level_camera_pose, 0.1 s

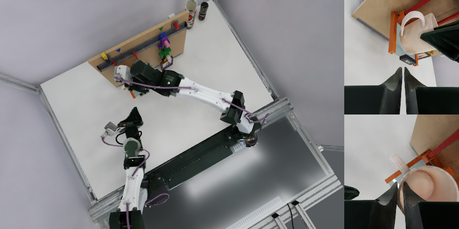R -174 760 218, -79 60 10, 11 -1 99, 7. L -173 797 119, -29 12 95, 52 -81 26, 3. Camera 958, 1 99 12, 100 -1 0
R457690304421560510511499599007 L457699280471512595552419526003

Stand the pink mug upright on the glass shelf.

R457691304422561510511499599000
